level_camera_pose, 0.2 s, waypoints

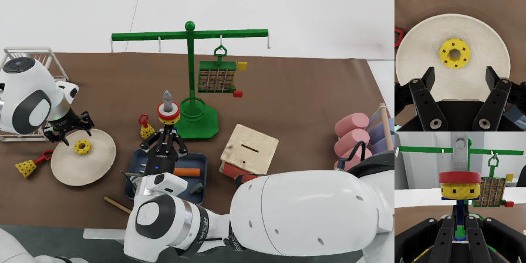R -82 621 400, 13 -1 99, 99 0 -13, 12. L -412 771 447, 1 100 0, 89 -1 46, 74. Camera 856, 0 85 52, 100 0 0
R480655350513499599599500487012 L397693362501600500589499546074

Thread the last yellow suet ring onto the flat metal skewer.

R480655350513499599599500487000 L394695363500600499589500546075
